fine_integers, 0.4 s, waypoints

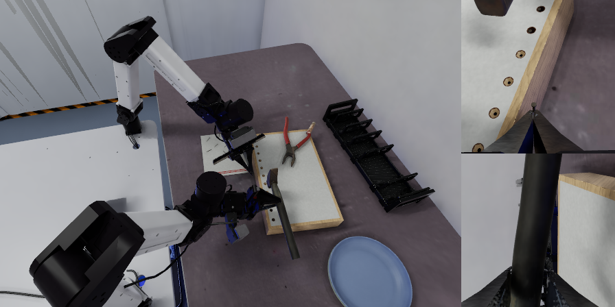R 378 -149 134, 98 -9 -20, -19 10 -98, 21. L 356 -15 72, 30 -72 -62, -95 -23 -19, 0. Camera 209 -374 719, 13 55 -82, 97 -23 0
37790,-14943,13391,-12346,14698,-11205,2143,35567,-1515,7168,19115,-16508,10859,35

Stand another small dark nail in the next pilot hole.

37791,-14933,13395,-12347,14698,-11205,0,36652,-4226,8345,19354,-12048,12778,0
